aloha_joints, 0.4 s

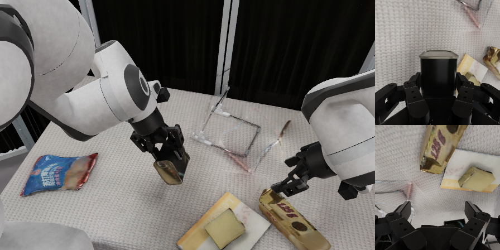R joints 10 -16 -9 -162 55 143 20, 379 -166 162, 15 53 -83, -94 33 4, 85. L joints 11 -6 -21 -152 -44 141 -19, 395 123 139, -3 -41 -91, 1 -91 41, 53. Camera -120 -48 819, 67 16 -72, 23 -97 0
[0.187, -0.101, -0.366, -2.661, -0.761, 2.458, -0.334, 0.62, 0.183, -0.278, -0.165, -2.825, 0.961, 2.502, 0.351, 1.00]

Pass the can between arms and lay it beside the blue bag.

[0.266, -0.181, -0.375, -2.755, -0.431, 2.562, -0.541, 0.15, 0.051, -0.444, -0.126, -3.038, 0.826, 2.636, 0.524, 1.00]
